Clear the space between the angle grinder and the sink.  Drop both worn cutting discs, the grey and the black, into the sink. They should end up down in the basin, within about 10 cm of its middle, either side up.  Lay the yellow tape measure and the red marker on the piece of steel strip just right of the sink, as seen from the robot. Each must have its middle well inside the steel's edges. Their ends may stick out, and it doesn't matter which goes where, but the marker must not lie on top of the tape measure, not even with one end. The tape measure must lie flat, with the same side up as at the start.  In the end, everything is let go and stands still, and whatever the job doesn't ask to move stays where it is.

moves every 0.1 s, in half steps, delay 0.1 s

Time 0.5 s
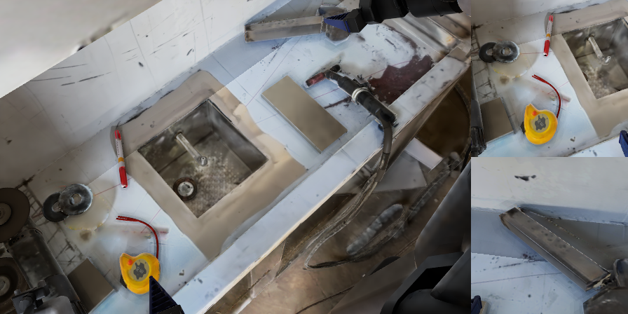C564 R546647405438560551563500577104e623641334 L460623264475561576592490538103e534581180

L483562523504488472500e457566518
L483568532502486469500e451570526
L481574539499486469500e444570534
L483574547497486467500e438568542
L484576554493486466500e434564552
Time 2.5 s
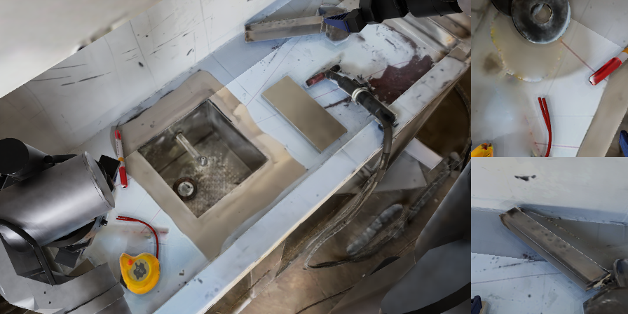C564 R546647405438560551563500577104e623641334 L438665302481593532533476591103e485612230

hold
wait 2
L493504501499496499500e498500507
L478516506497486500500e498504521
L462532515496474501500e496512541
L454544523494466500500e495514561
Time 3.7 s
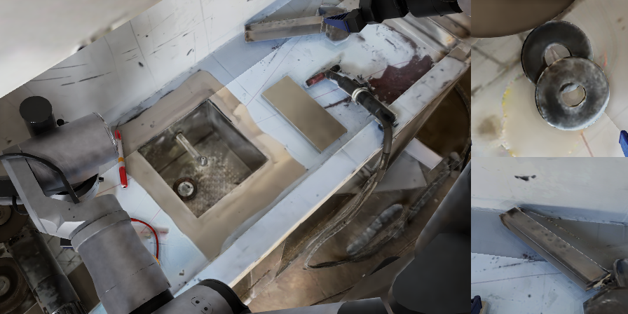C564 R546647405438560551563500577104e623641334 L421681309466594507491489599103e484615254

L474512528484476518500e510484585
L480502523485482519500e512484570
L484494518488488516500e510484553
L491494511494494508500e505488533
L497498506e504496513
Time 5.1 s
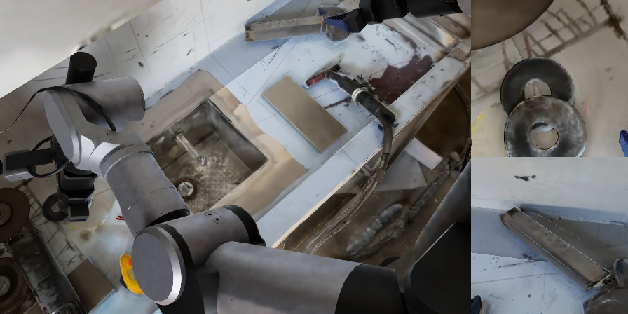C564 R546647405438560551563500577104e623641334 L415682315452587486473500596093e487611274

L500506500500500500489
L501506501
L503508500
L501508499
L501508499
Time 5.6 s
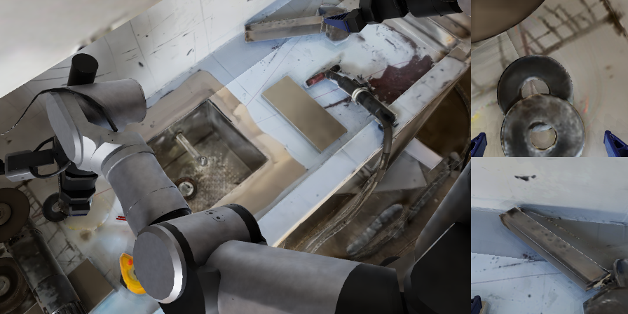C564 R546647405438560551563500577104e623641334 L415684316452587487473499596082e487611274

L503508497
L501508499
L501508499
L501508499
L500508500
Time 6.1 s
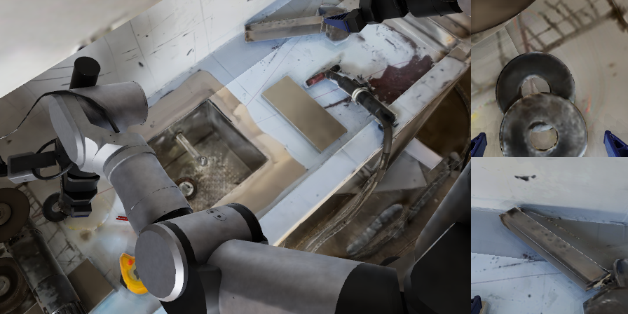C564 R546647405438560551563500577104e623641334 L416685315452587487473500596082e488611275

L501508499
L501506499
L501508499
L501510499
L501508499
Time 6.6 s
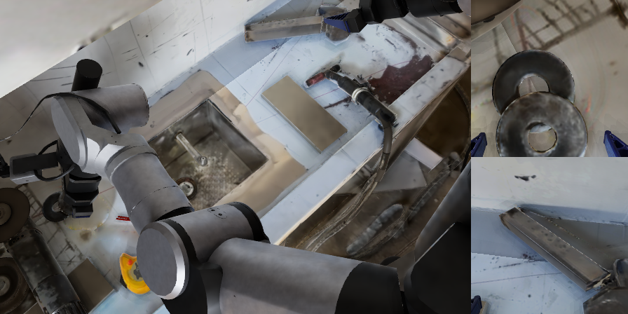C564 R546647405438560551563500577104e623641334 L416687315452587487473500596082e488612275

L499506499
L500506500
L501506499
L500506500
L500506497
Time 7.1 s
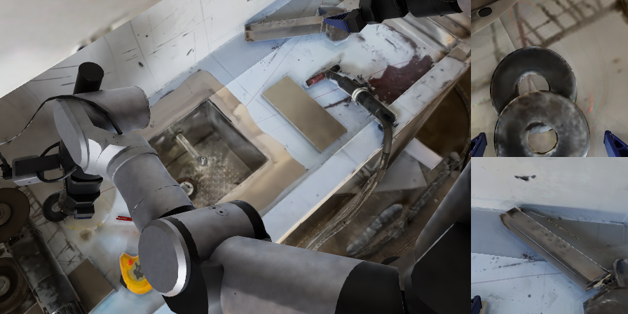C564 R546647405438560551563500577104e623641334 L416689315452587487473500596082e488612276

L501506499
L500508500
L501510499
L500500500
hold
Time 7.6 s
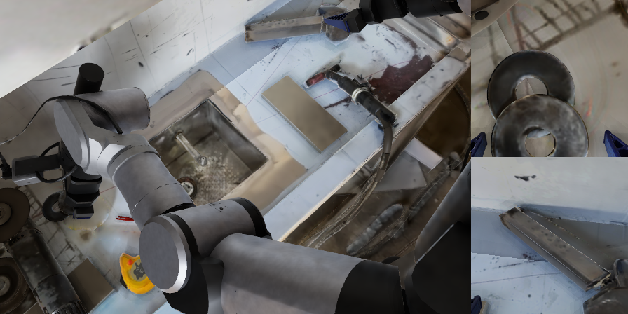C564 R546647405438560551563500577104e623641334 L415689316452587487473500596082e488611276

hold
hold
hold
L500502500500500500495
L500502500500500500495
L500500500500500500492
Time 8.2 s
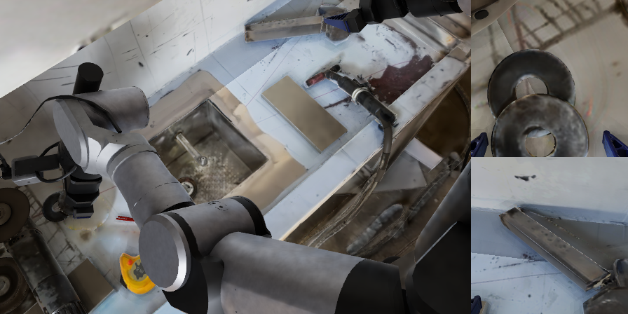C564 R546647405438560551563500577104e623641334 L415689316452587487473500596078e488611277

L500500500500500500492
L500500500501500501492
L500500500501500501492
L500502497499500501492
L500502497500500500492
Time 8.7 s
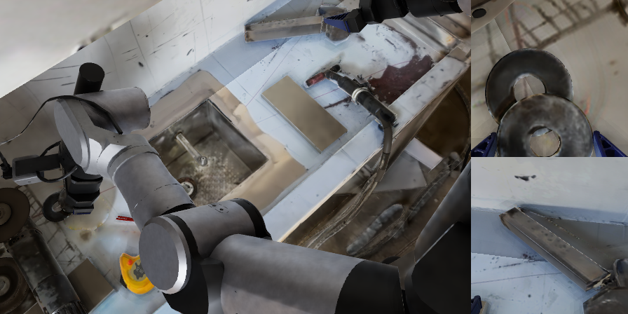C564 R546647405438560551563500577104e623641334 L415689316452587487473499596066e488611276

L499500499500500500492
L500502497500500500495
L500502497500500500495
L500476500500500500506
L501450499
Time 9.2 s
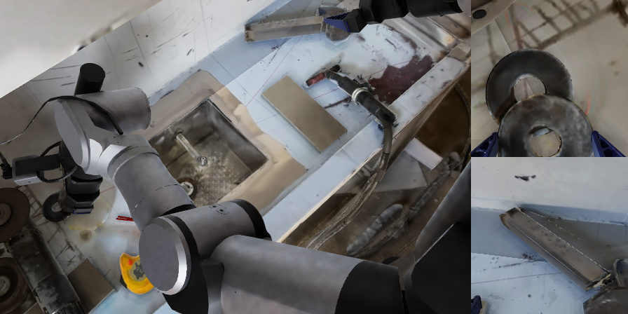C564 R546647405438560551563500577104e623641334 L416688316452587487473500596065e488612275

L534432496
L573430491
L588432490
L587426492
L550456495
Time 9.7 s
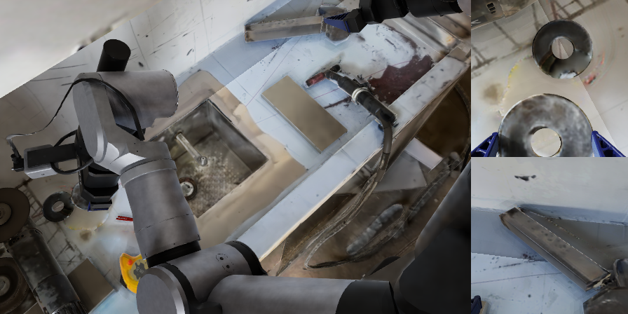C564 R546647405438560551563500577104e623641334 L433670312452587486472500596065e488617264

L511486503
hold
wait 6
L508502512499508501500e501502499
L532516538497534506500e505510488
L574536568497564508500e510518469
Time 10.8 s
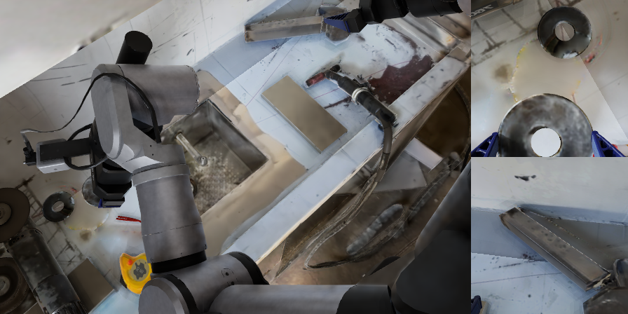C564 R546647405438560551563500577104e623641334 L437669316449585492483499599065e489620260

L623556577497580503500e515524457
L661568568497584497500e518524457
L663562544499572493500e516520461
L619542519498546491500e511512474
L548516505499518496500e503504492
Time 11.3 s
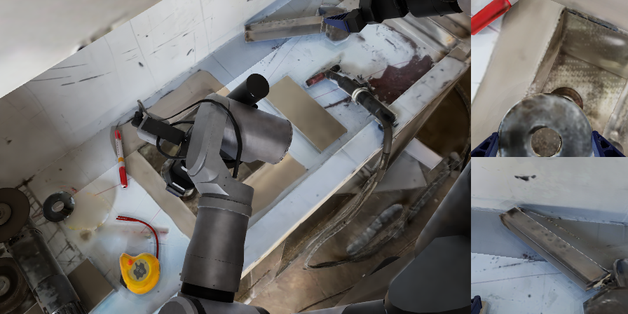C564 R546647405438560551563500577104e623641334 L471683330455587522544500590065e492624252

L508502500
hold
hold
hold
hold
L501492501500502500514
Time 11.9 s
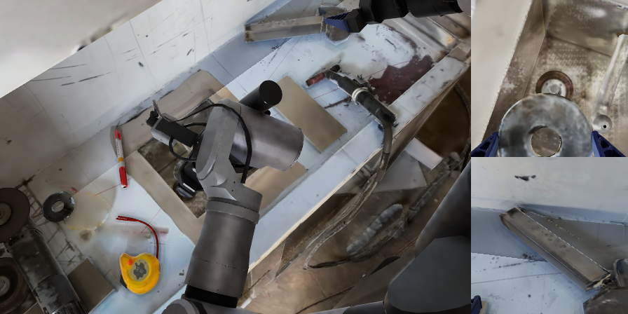C564 R546647405438560551563500577104e623641334 L472683330456587523546500589065e492624251

L501482501500502500513
L499484501500500503508
L497492503
hold
hold
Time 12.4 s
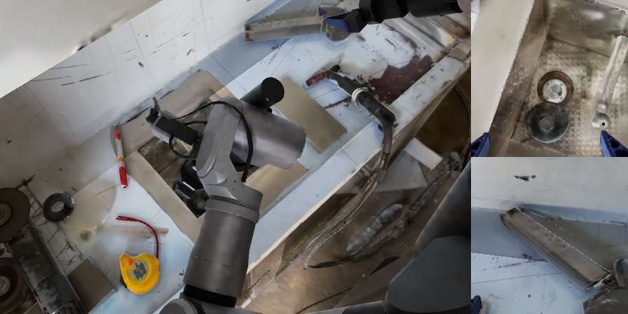C564 R546647405438560551563500577104e623641334 L472681330456587523546500589077e492624251

hold
L494498503e500500503
L474498504501494501500e498498507
L444498507501486504500e495494512
L420496510503480506500e493492519
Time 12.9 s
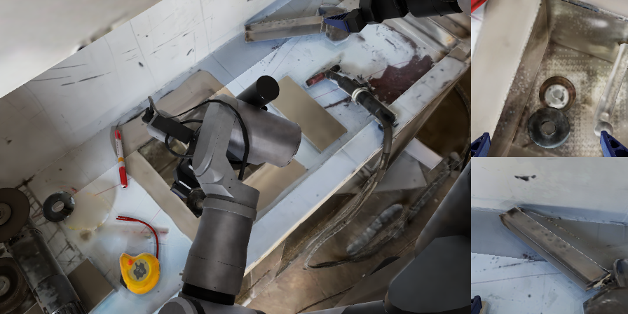C564 R546647405438560551563500577104e623641334 L469681330454586522544501590077e492623252

L402494508504476507500e493490522
L388492501504474507500e493488525
L379492494504472507500e491486529
L378494484503468506500e491484532
L381498473501466504500e491482535
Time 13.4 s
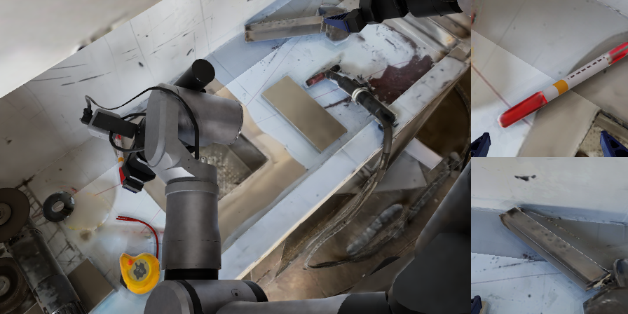C564 R546647405438560551563500577104e623641334 L438680330444582511519500598077e489620259

L390500465501468504500e493482534
L402504457501468501500e494482532
L417510453500470497500e494480532
L433514453500474497500e494480529
L450518454500476494500e495484524
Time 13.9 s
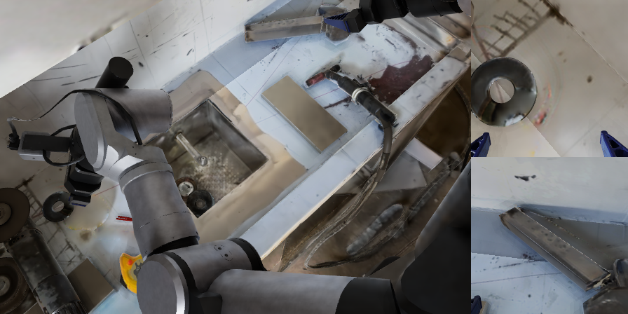C564 R546647405438560551563500577104e623641334 L414681319442582496492499600077e488616267

L465520459500480494500e496484522
L475516466500484494500e496488517
L486514475499488496500e499490514
L492508485500494497500e498496507
L499504496e500500500
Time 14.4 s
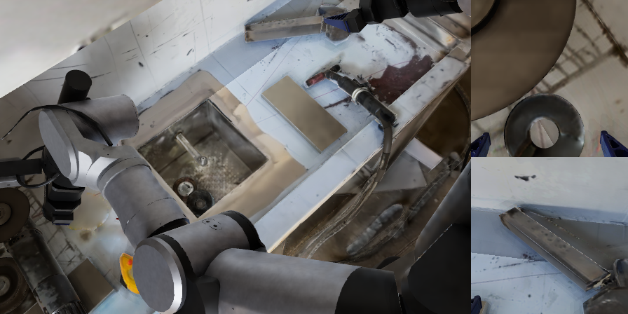C564 R546647405438560551563500577104e623641334 L408685311447584489479500598077e487612272

hold
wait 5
L500502500
L500506500
L499508499
L500508500
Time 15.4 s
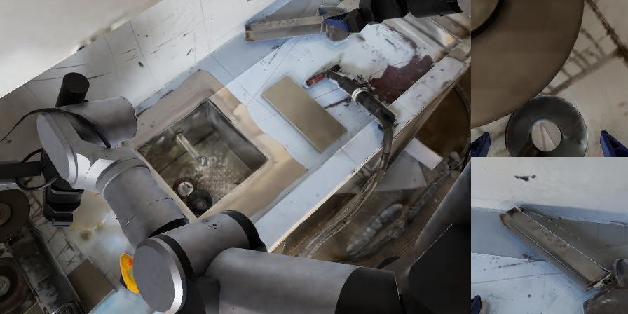C564 R546647405438560551563500577104e623641334 L408686311447584489479500598077e487612272

L500504503
L500504503
L499504501
L499504501
L499504501
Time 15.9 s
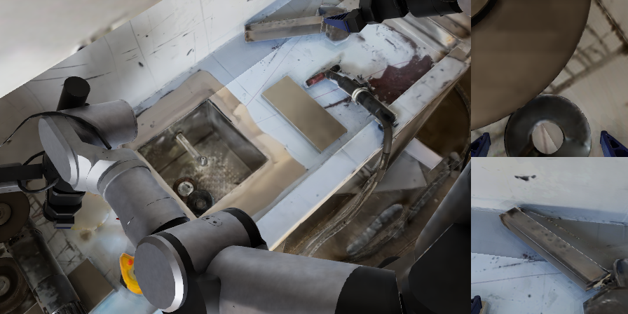C564 R546647405438560551563500577104e623641334 L408688311447584489479500598077e487612273

L500506503
L499506501
L499504501
L500500500
L500500500
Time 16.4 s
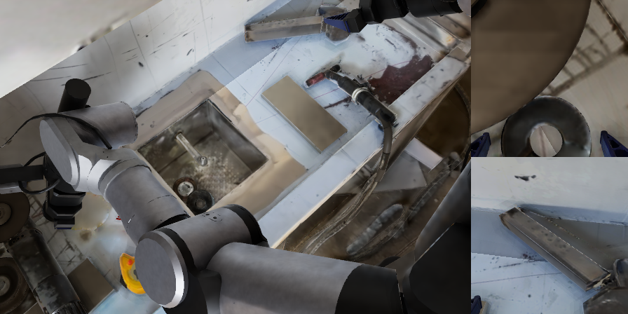C564 R546647405438560551563500577104e623641334 L408689311447584489479500598077e487612274

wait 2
L500500500500500500495
L500500500500500500495
L500500500500500500492
L500500500500500500492
L500500500500500500492
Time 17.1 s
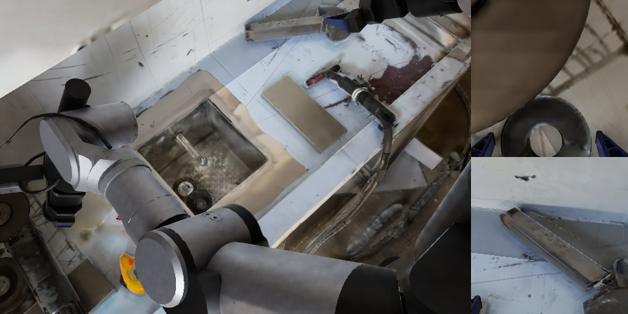C564 R546647405438560551563500577104e623641334 L408689311447584489479500598069e487612274

L500500500500500500492
L500500500500500500492
L500500500500500500492
L500500500500500500492
L500500500500500500495
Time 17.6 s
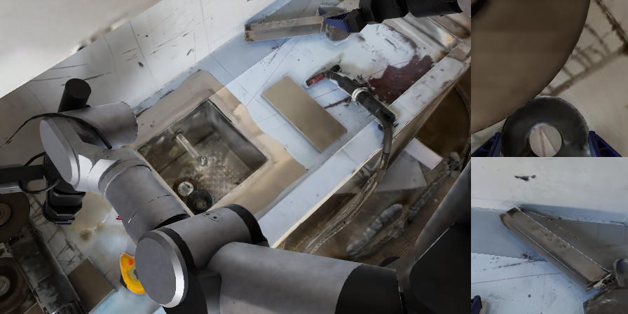C564 R546647405438560551563500577104e623641334 L408689311447584489479500598061e487612273

L500500500500500500506
L500464500
L500430500
L494412503
L497416503
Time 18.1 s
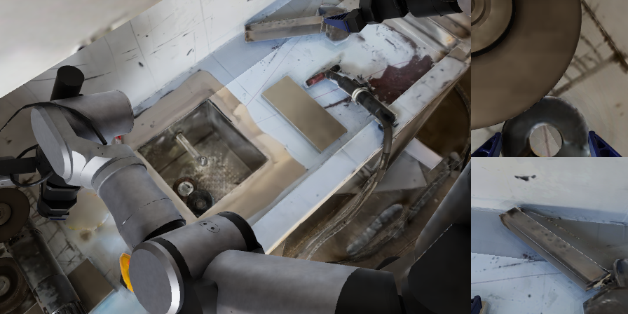C564 R546647405438560551563500577104e623641334 L408680311447584488479501598061e486612271

L497450503
L498482504
hold
hold
hold
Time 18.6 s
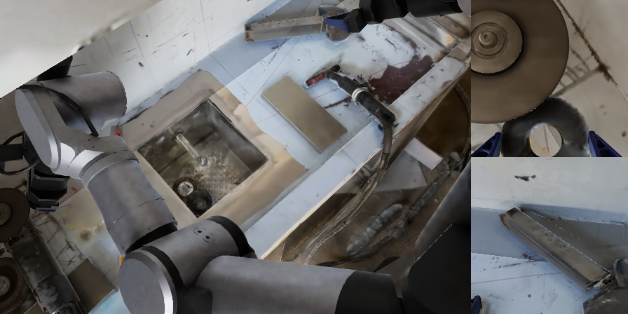C564 R546647405438560551563500577104e623641334 L408671311447584489479500598061e484610268

hold
L500500503500504500500e499502496
L499500511500514503500e499506484
L500500521500530506500e499514469
L511504533500546506500e501518456
L528508542497556506500e500520446
L550512549495564507500e502520439
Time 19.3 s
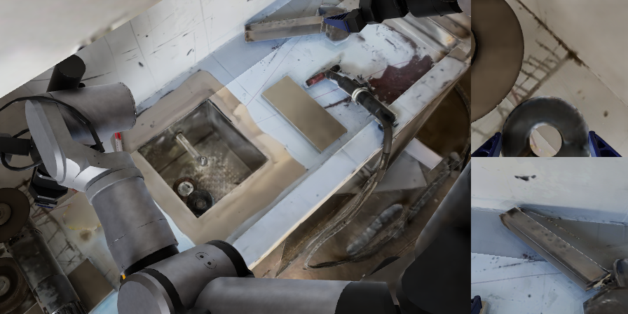C564 R546647405438560551563500577104e623641334 L410672317444583503506500600061e484613261

L577518552495574507500e505520431
L608526548494578503500e508518425
L634532541494578500500e509512427
L653534532496578498500e511508428
L665534518499572496500e512506433
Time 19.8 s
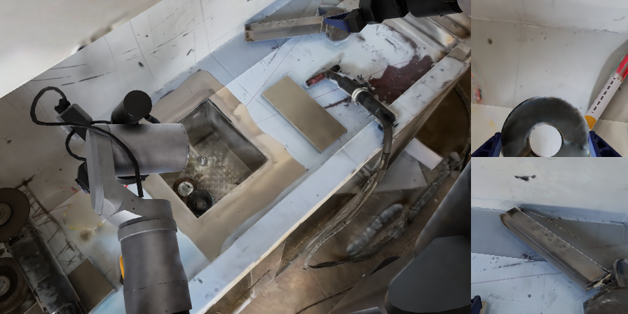C564 R546647405438560551563500577104e623641334 L436678329456582536569505572061e486617244

L662528507499564493500e513502443
L644520499500554492500e511498452
L611512494502538493500e508498464
L567506494502522496500e505498479
L527502497501510499500e502500490
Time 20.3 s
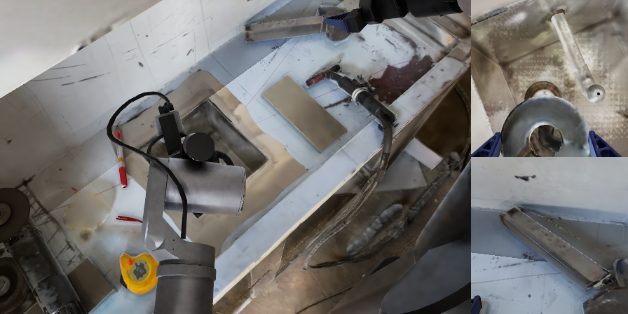C564 R546647405438560551563500577104e623641334 L473684330483584552595500531061e488617232

L504500499
hold
hold
hold
L500490500500500500531
L500480500500500500531
